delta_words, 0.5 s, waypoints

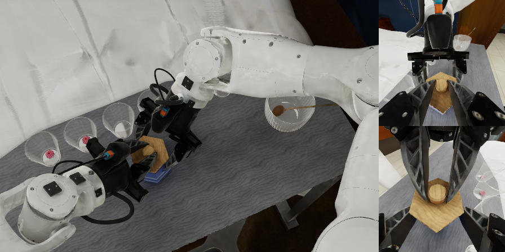R -75 921 301, -47 70 -53, -75 0 66, 72. L -84 869 291, 58 58 56, 69 0 -72, 24. Camera 967, 0 93 37, 100 0 0

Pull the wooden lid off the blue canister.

R tipaway 0 close 11 L left 11 up 33 near 12 tipaway 0 close 24
